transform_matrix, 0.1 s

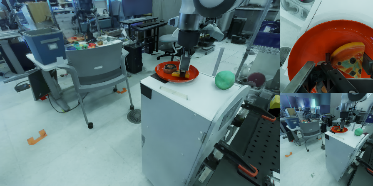R 599 -12 419, 0 0 -100, -53 85 0, 56. Camera 330 464 687, 61 -53 -59, -67 -74 -2
matrix: -0.845 -0.534 -0.004 0.599 -0.534 0.845 0.000 -0.012 0.004 0.002 -1.000 0.419; gripper: 0.056

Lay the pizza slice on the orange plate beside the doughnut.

matrix: -0.844 -0.536 -0.004 0.603 -0.536 0.844 0.001 -0.013 0.003 0.003 -1.000 0.414; gripper: 0.016
